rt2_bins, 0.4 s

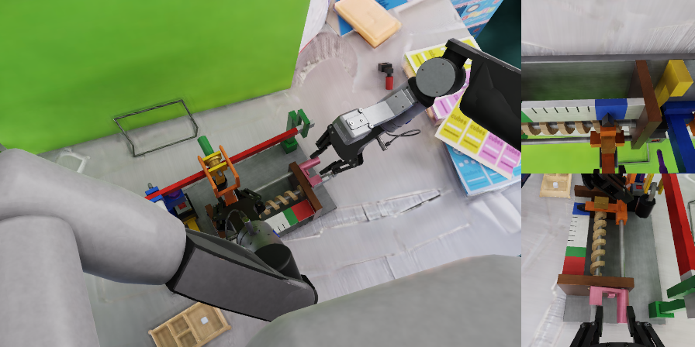R 381 -149 101, -6 70 -71, 98 17 9, 27. L 362 38 124, 72 11 -69, -15 99 0, 23. Camera 117 64 928, 32 -11 -94, -32 -95 0

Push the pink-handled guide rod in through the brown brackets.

0 121 136 140 125 147 128 160 128 128 128 128 128 128 170
